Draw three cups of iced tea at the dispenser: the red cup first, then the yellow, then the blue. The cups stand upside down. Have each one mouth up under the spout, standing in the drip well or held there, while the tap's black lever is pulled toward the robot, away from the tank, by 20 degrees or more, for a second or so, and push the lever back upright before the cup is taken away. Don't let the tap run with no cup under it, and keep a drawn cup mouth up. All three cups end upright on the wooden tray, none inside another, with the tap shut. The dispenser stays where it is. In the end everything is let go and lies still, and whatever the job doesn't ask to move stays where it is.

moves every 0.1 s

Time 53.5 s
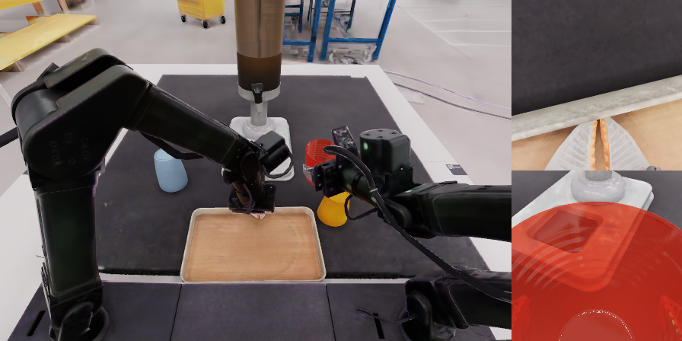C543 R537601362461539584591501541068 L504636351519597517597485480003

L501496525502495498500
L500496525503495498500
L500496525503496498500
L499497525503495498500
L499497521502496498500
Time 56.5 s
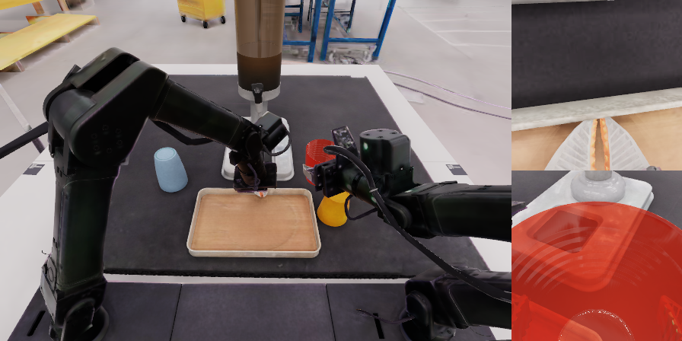C543 R537601362461539584591501541068 L506634368520595524598482489003

L494471492505500494500
L490458489507500492500
L490455488508500492500
R499501500 L485454493510498490500
R498501500 L478461495512496489500
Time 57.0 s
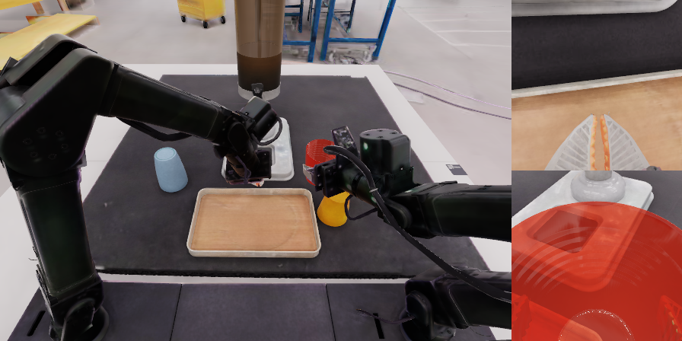C543 R537601362461539584591501541068 L502621366528590533596474488003

R498501500 L478473495509496492500
R485502496500496500490 L477470499511495490500
R472504492500492500490 L478467503514494488500
R472504492500492500490 L479472501512494489500
R470502493501492501490 L480469503513494488500
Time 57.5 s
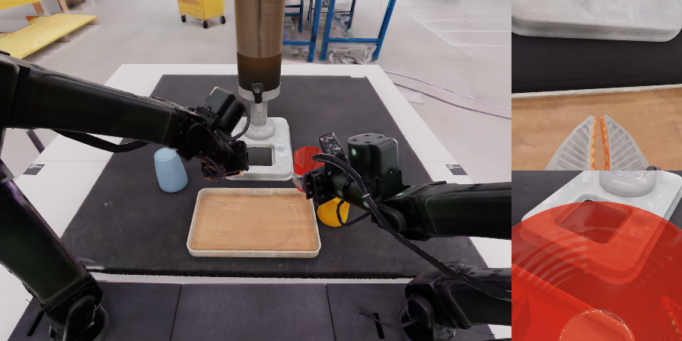C543 R530604358454542578587501550068 L492611367533582547594466492003

R467498494503492502490 L481468504514494487500
R465497495503492503490 L480472502513494488500
R462495495503491503490 L478469503515494487500
R460491497504491504490 L479466504516494486500
R461488499505492505490 L480470502514494487500
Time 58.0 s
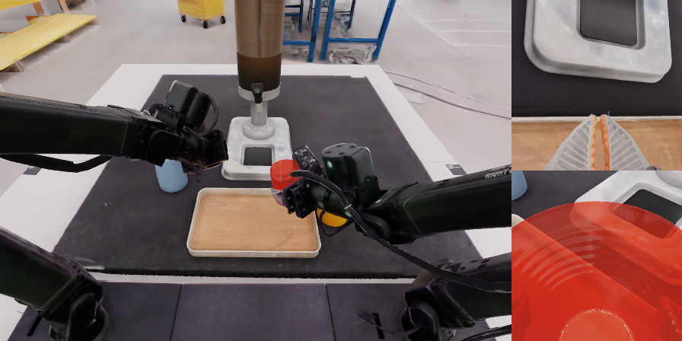C543 R516608353443546569577501563068 L481602370537569563590456496003

R460490499505492506490 L479466503516494486500
R461493499505492506490 L477464504517494486500
R467493501505494505490 L481470502514496488500
R472496502505495506490 L482467502516496487500
R474499503505496506490 L482465501517497485500
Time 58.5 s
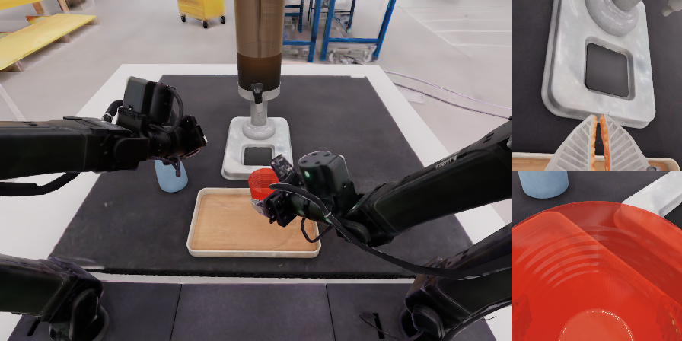C543 R505612350436546562570501571068 L470591373535552578585447498003

R478500503505497506490 L485472498514498487500
R482503504505498506490 L487469499515498486500
R486502506505499507490 L491469499515500487500
R489505505505500506490 L489472498514500488500
R491503503504500505490 L493475497512501489500
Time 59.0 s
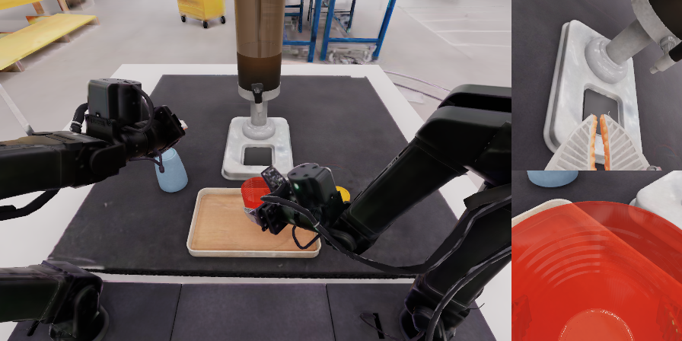C543 R501619350434545560568501573068 L460582376531537588579438498003

R493503502504500505490 L500479495510503491500
R495504502504500505490 L503485494508504493500
R497507501503500504490 L504489493506505494500
R498507500502500503490 L504490493506505495500
R498505499502500503490 L505490493506505495500
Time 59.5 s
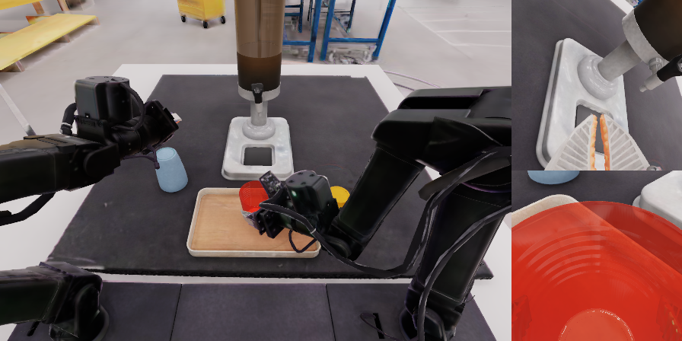C543 R500623351433542561568502574068 L458579376531531590576435496003

R498505499502500503490 L505491492506505495500
R499507499502500503490 L505491492505505495500
R499506498 L505491492505505495500
R500503498 L506491492505505496500
R500501498 L507492492505505496500
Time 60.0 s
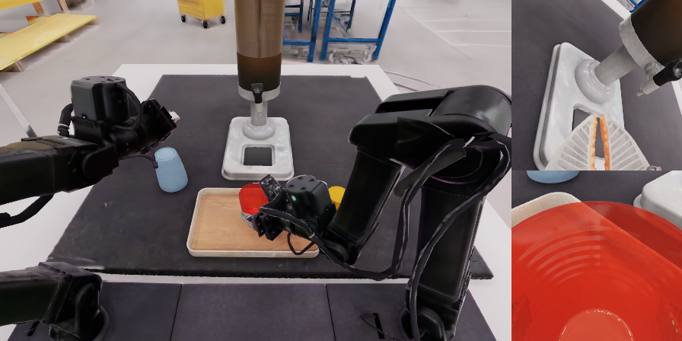C543 R500625351432541561568502574068 L457578376531529591575434496003

R500502497 L507493492504505497500
R500502497 L507494492504505497500
R501503497 L507494492504505497500
R501502497 L506495494504504497500
R501502497 L505496496503503498500
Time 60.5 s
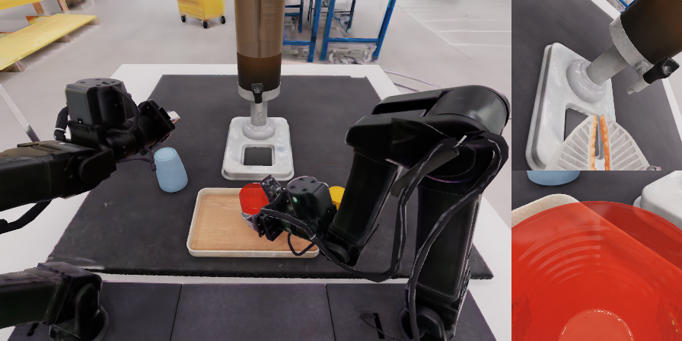C543 R500624351432539562568502574068 L458577375534525591573432492003

R500502498 L504498498
R500502499 L502499499
R500502499
R501502499
R501502500
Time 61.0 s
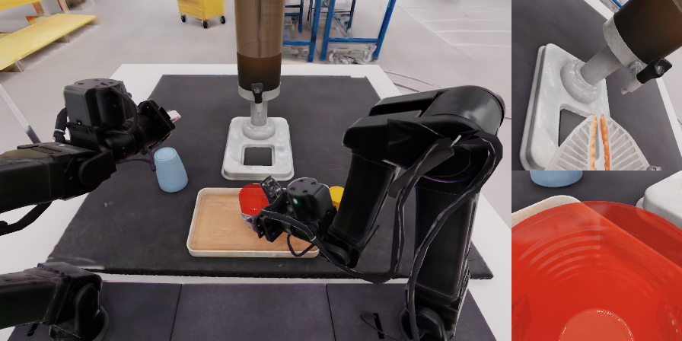C543 R499624350431538562567502574068 L459576375535524591572432490003

R501502500
R501502500
R501502500
R501502500
R501502500
R501502500
R501502500
R501502500
R501502500
R501502500
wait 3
R501502500499500499523
R501502500499500499523
R501501500499500499516
hold
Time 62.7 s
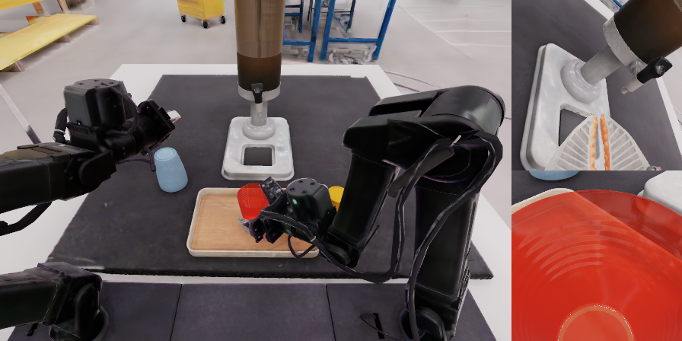C543 R500626350432541561568502574090 L459576375535524591572432490003

R499497501
R499496501
R499495502
R498495502
R503491497502500502500
R507487492502500502500
R514482487503500503500
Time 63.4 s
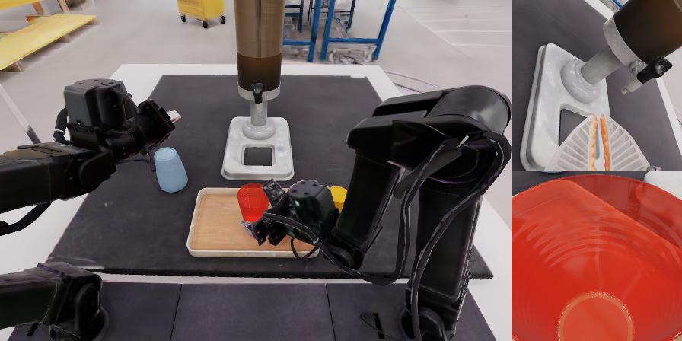C543 R502626348432542561568502574090 L459576375535524591572432490003

R516477485504500504500
R515479485501504503500
R514482486498508501500
R513485486493513498500
R518493484488518495500
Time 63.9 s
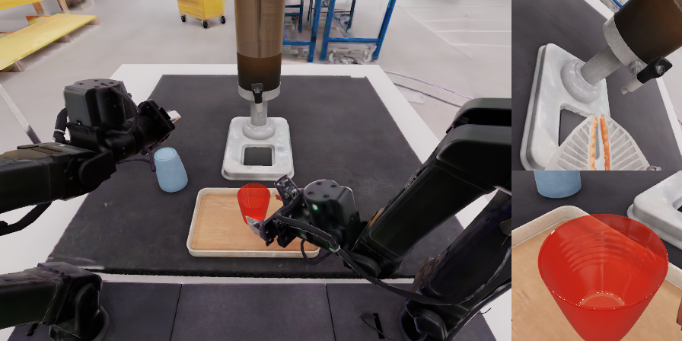C543 R506615342434537565572505570090 L459576375535524591572432490003

R526502485484521491500
R532508487482524489500
R539507494482525488500
R545505497482526487500
R552504501483525488500
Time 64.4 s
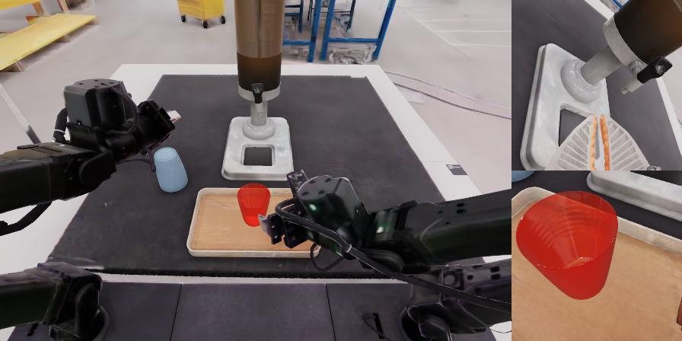C543 R515612337454553571587510549090 L459576375535524591572432490003

R555503503484523488500
R548504503487518490500
R547501506488516491500
R545498507489514492500
R543493508490513494500
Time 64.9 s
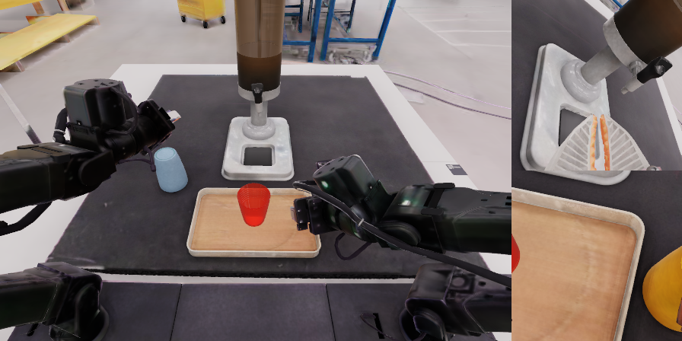C543 R534612341479567571597506523090 L459576375535524591572432490003

R527493503492507496500
R520495501493503497500
R517496500493502497500
R518493503495502498500
R513490503496501499500
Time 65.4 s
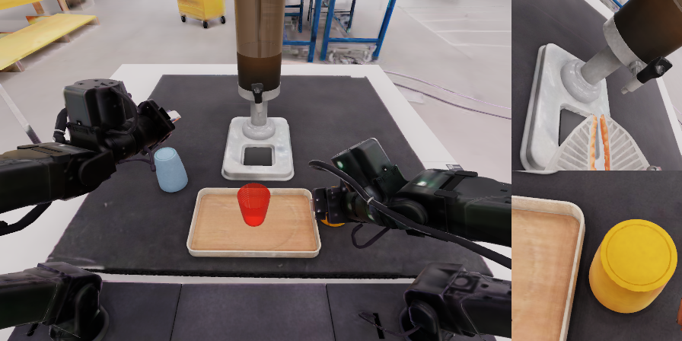C543 R545611342490574567599504511090 L459576375535524591572432490003

R509490503497500499500
R506491502
R505491502498499499500
R505492503
R504490504498499500500
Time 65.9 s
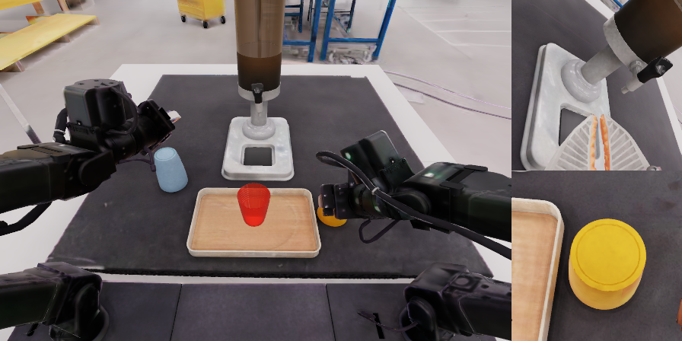C543 R549611343493576565600502508090 L459576375535524591572432490003

R504490504
R501491503
R498493501
R497493501
R496493501
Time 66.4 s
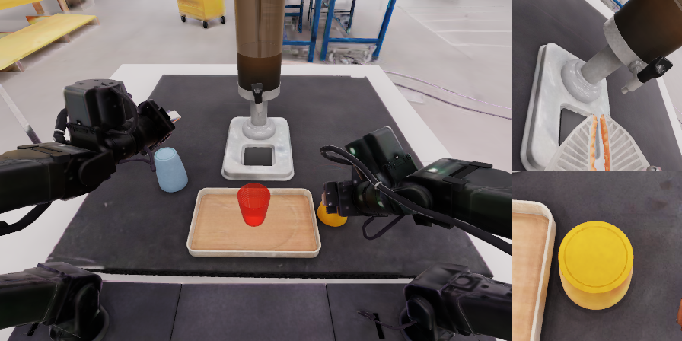C543 R551611343494577564600502507090 L459576375535524591572432490003

R496492502
R497492502
R497493502
R498496501
hold
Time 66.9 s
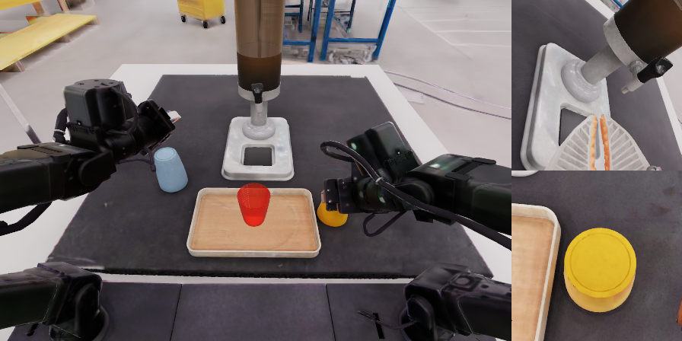C543 R550609344493577564600502509090 L459576375535524591572432490003

hold
hold
hold
R500510509500501500500
R499519515
R498525520
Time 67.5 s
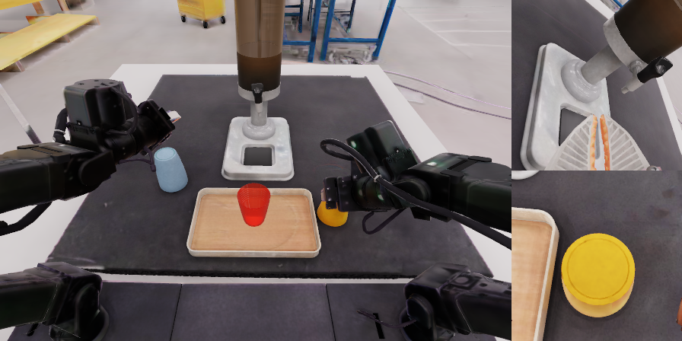C543 R550609345493577564600502508090 L459576375535524591572432490003

R497523515
R497521513
R497517512504500502500
R498519512
R499519509
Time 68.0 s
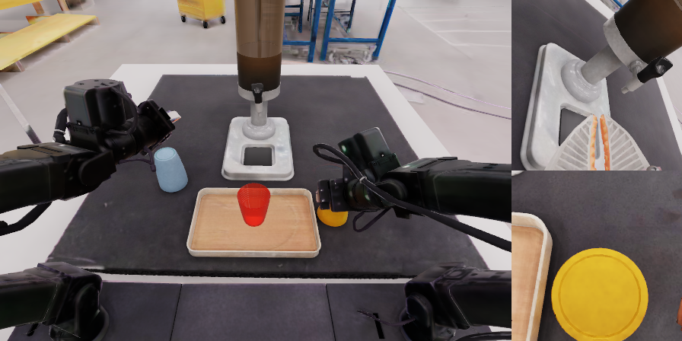C543 R550616350494578563600502508090 L459576375535524591572432490003

R499516508
R499515507
R500516505
R501517504
R501517503
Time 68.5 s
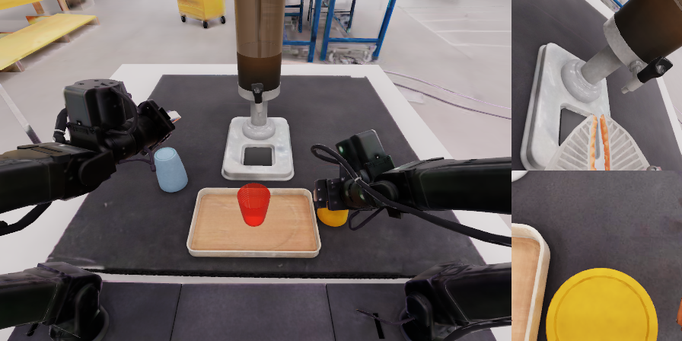C543 R549619354493577564600502508090 L459576375535524591572432490003

R501514501
R501512499
R501511498
R501511497
R502512496
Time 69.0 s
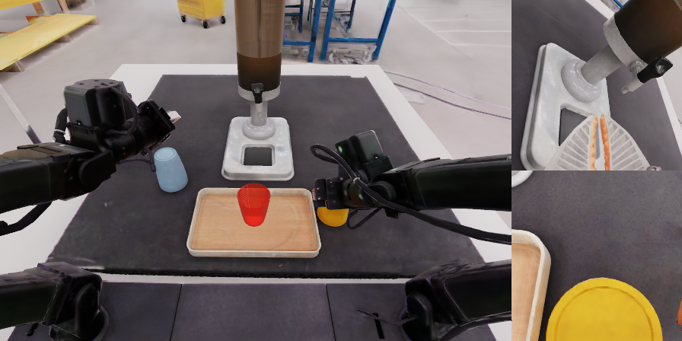C543 R549620355493576565600503508090 L459576375535524591572432490003

R502512495
R502510496
R501505499
hold
hold
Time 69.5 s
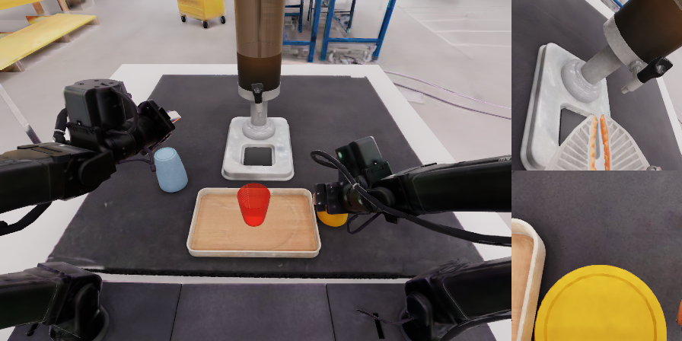C543 R549623354493576564600503508090 L459576375535524591572432490003

hold
hold
hold
R500501499499500499462 L504500500500500498540
R500501499499500499462 L507500500500501496540
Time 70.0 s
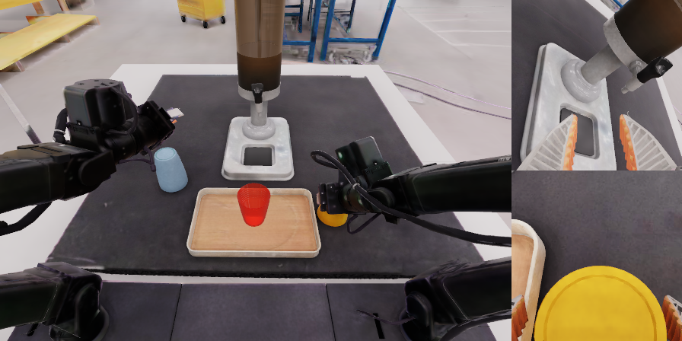C543 R549623354493576564600503508066 L459576374535524590572431490033

R500500499499500499480 L513499499500501493540
R500500499499500500492 L518499499501501491540
R500500499499500500492 L521497500502500489537
R500500499499500500492 L519496502503498488517
R498487500500500501490 L517495503503497488500
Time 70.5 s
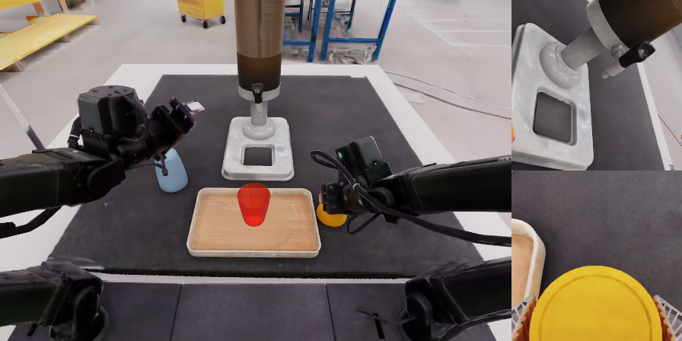C543 R549623354493576564600503508060 L467578372541522589564424489089

R497475501500500503490 L516493504504497487500
R494461504501500508490 L515492504504497487500
R490449509502500513490 L514492504504497488500
R491455508502501513490 L511492504504497490500
R487465507501501517490 L512491503504497489500
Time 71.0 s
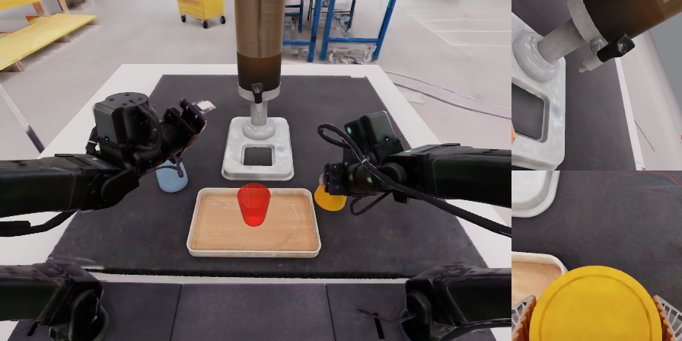C543 R547610357486574566599511509060 L473577372543516589555417488089

R483473506500500522490 L514493503504497488500
R480472510501501527490 L516494502504497487500
R477465516504501530490 L516494502504497487500
R473460519506500532490 L516492502504497486500
R471456523508500533490 L516490502505497486500
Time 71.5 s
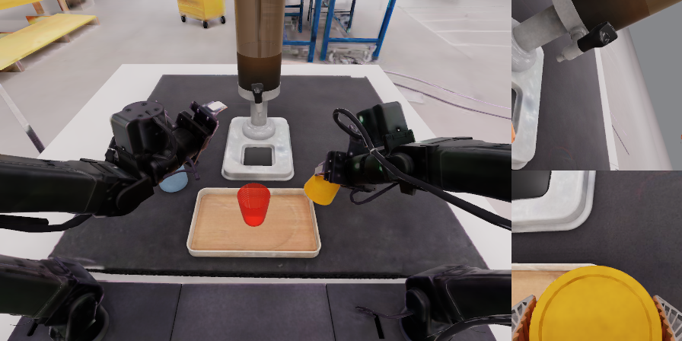C543 R543606359467570563592538506060 L480578371545509589544411487089

R470454525509500534490 L516490502504497486500
R470453526509500534490 L516491501504497486500
R471452526509500534490 L516491501504496485500
R471451526510500535490 L516491501504497485500
R472449525510500535490 L515491502504497485500
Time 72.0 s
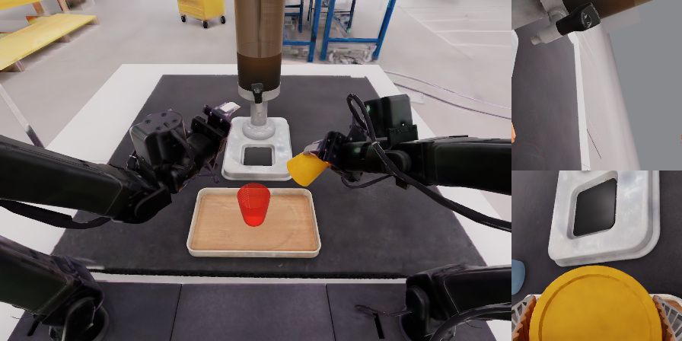C543 R534598365447553566574568505060 L488578371546502589531406486089

R473449524510500535490 L515489502504497485500
R474451522510500534490 L516488501504497485500
R476453520509500534490 L517487501504497484500
R476455518509500534490 L517485502505497484500
R476456516509499534490 L518483503505497483500
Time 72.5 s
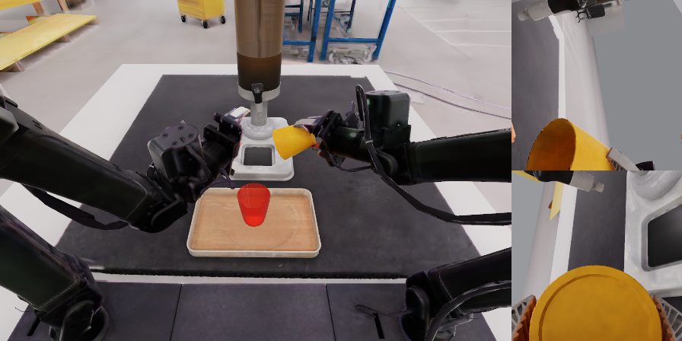C543 R527589374435528571545589506060 L495580369546497589519403487089

R482462510508499526490 L513480504505497486500
R482461507509498524490 L512479504505497486500
R483460505509498523490 L511482504505497487500
R483465505508498522490 L513486503504498488500
R487471502507498517490 L510489503503498491500
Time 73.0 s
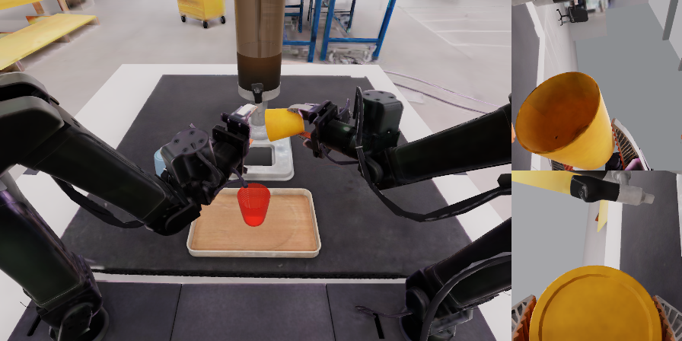C543 R522583378432511572524597508060 L499578369545491589509402485089

R490471502508499515490 L508487503504498492500
R492472502508499514490 L508488503504498492500
R491475502507499513490 L510491502503498492500
R491475502506500513490 L510492502502499493500
R491474502507500513490 L509490502502499493500
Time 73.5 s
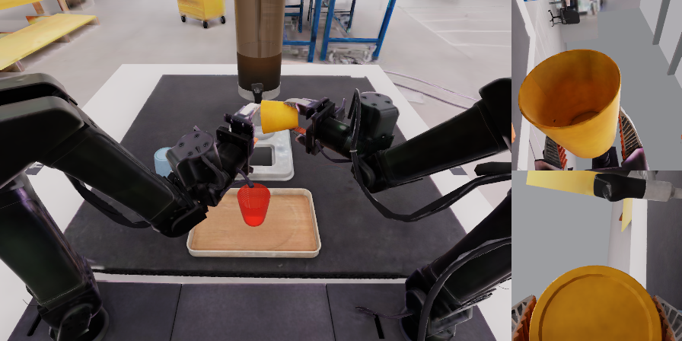C543 R519579379430500571510599510060 L501577369544487589503401484089

R493473504507501513490 L509490503503498493500
R496475504507501511490 L509492502502498494500
R498475503507502509490 L507494502502499495500
R498475502507502507490 L505494502502499496500
R498478502506501506490 L504494503502499496500
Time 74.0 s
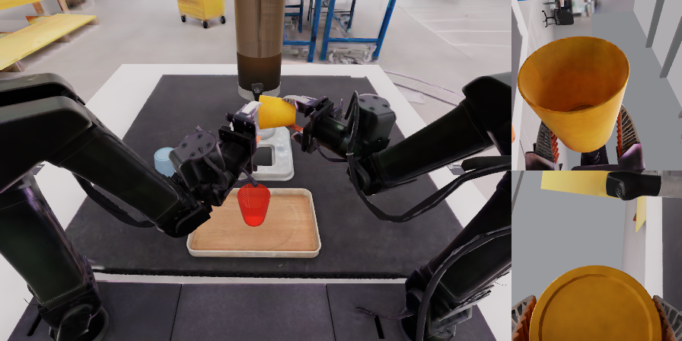C543 R517578379430495571503599511060 L502576369543484589500401483089

R498480502506501505490 L504495503502499497500
R499480502506501504490 L504496503501499497500
R499482502506501504490 L504496502
R499487502504501503490 L503497501
R499492501503501502490 L501498500
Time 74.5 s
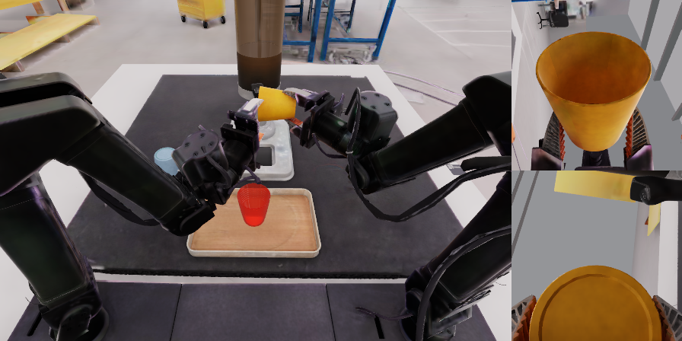C543 R517573380431488571499599516060 L503574370542482589497402482089

R500497501
hold
hold
R500502501
R500502501
hold
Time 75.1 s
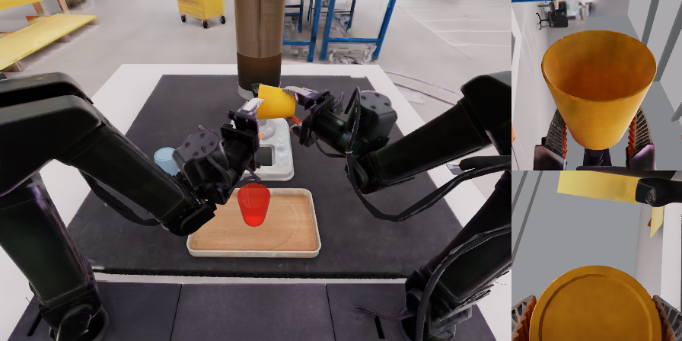C543 R517573380431487572499599516060 L503574370541482589497402482089

hold
hold
L506498511
L510496520
L513496526501500501500
L509503521499500503500
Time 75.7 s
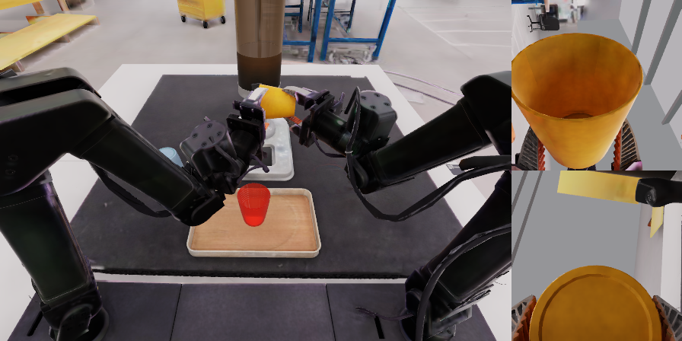C543 R517573380431487572499599516060 L506570374539478589494402479089

L508508518498501505500
L509507515498502505500
L510506516498502504500
L509507515498502505500
L507507513498502504500
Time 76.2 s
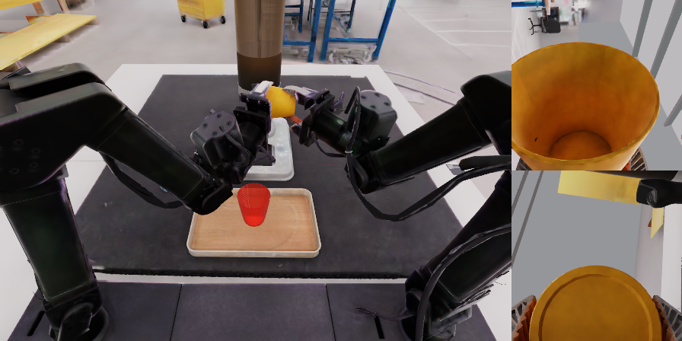C543 R517573380432487572499599517060 L508570379539479590495402479089

L506507512498502504500
R500502499 L506507512499502504500
L507507512499502504500
R500502499 L506507511498502504500
R500502499 L505507508498502504500
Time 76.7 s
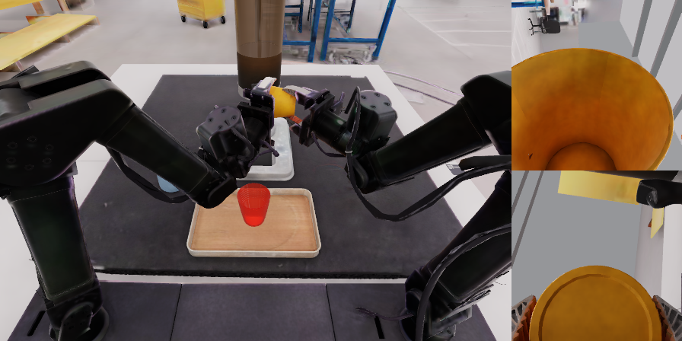C543 R517573380432487572499599517060 L510569382539479590495402479089

L503508506498502504500
L502508505498502504500
L502508505498502504500
L502508505498502503500
L502507504499502503500
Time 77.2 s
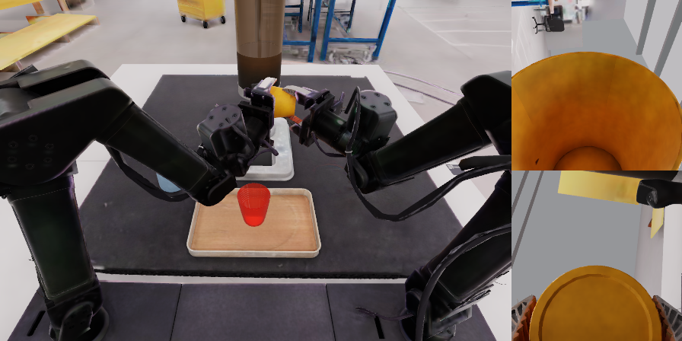C543 R517573380432487572499599517060 L510570383540480590497402480089

L502505502
L502503500
hold
hold
hold
hold
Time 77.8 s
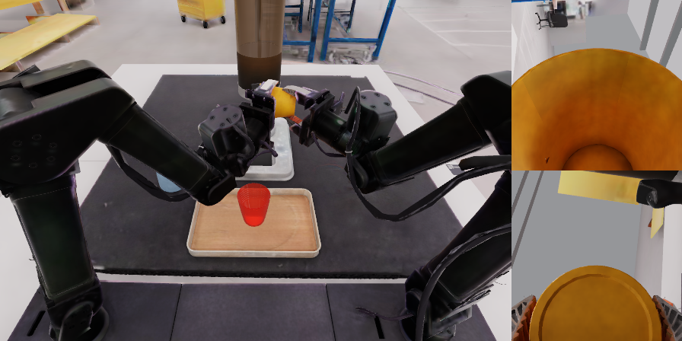C543 R517573380432487572499599517060 L511572384542482589498402481089

L499499500500500500471
L499499500500500500471
L499499500500500500486
L500499500500500500491
L500499500500500500491
L499499500500500500491
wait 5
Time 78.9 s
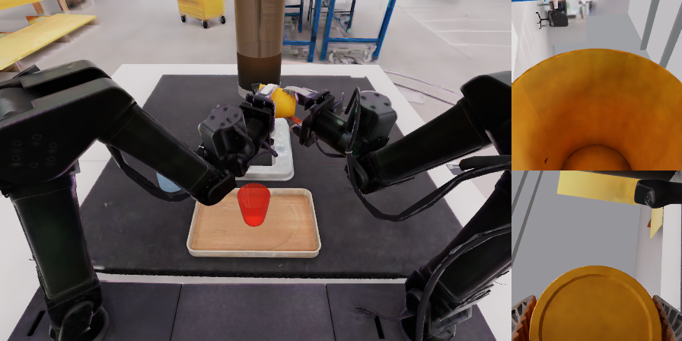C543 R517573380432487572499599516060 L511572384542482589498402481070

R500500500500500499521
R500500500500500499521
R500500500500500499514
L500498499
L500498499
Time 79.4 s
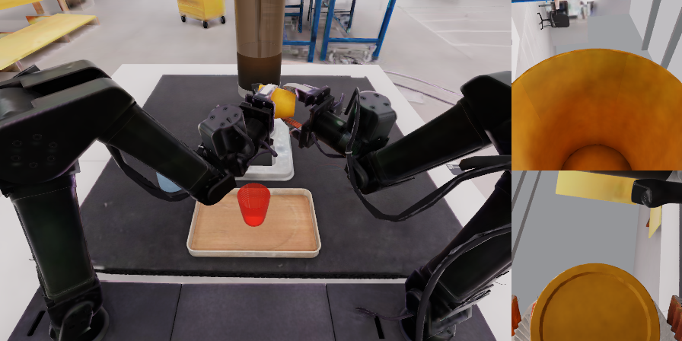C543 R517574380432488572499599515079 L510572384542483589499402482070

L500498499
R501498498 L497498499
R503497497 L493498500
R508498492501500498500 L479500501502500502490
R512498487502500496500 L466503501503501504490
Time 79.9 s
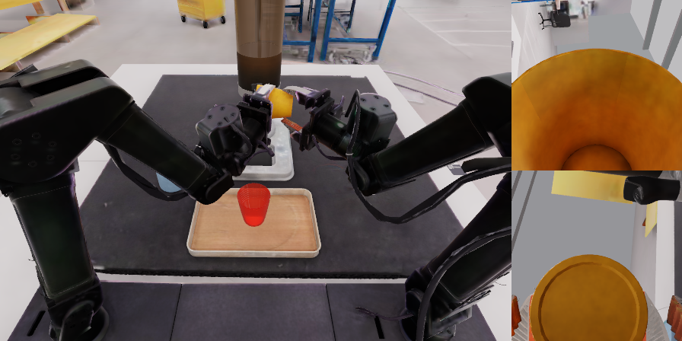C543 R518575379432490572501599514079 L507573385542484589501402482070

R507496494504501489500 L472509497505503511490
R500497503505503484500 L486508493509505516490
R493499511505503479500 L501509489511508519490
R491497516506505477500 L505512487512509522490
R491494518507506477500 L504516488512508523490
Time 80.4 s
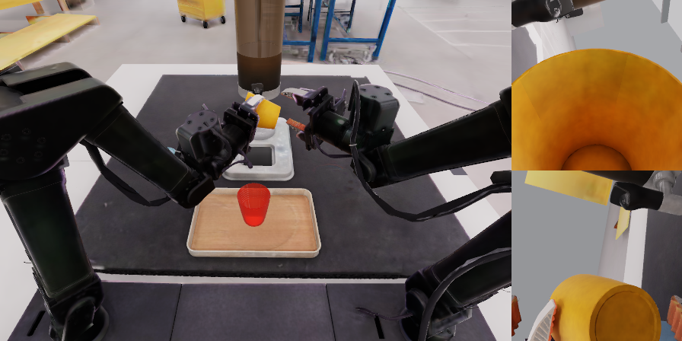C543 R518576380432502573521596517079 L503578384550488586521406474070

R491494517507506476500 L502520491512507524490
R493495518506507476500 L502523492511507525490
R494495518506508475500 L503528492510507526490
R494494518507508475500 L503531493510507527490
R495495518507508475500 L502534494509507528490
